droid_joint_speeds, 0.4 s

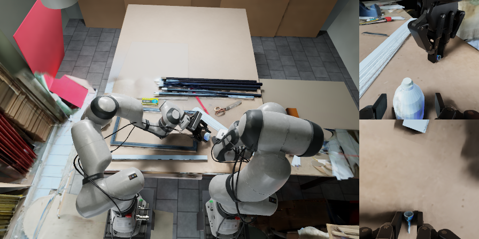R joints -14 7 2 -171 -18 177 -104, 302 -289 13, 0 0 -100, 95 32 0, 25. L joints 31 72 -58 -121 -11 155 115, 399 -189 25, -35 -81 -47, -92 39 1, 68. Camera -136 9 1169, 50 -1 -87, 2 -100 3

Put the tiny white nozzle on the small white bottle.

[-0.02, -0.01, 0.02, 0.00, 0.02, -0.01, -0.01, 1.00, 0.00, 0.00, 0.00, 0.00, 0.00, 0.00, 0.00, 0.72]
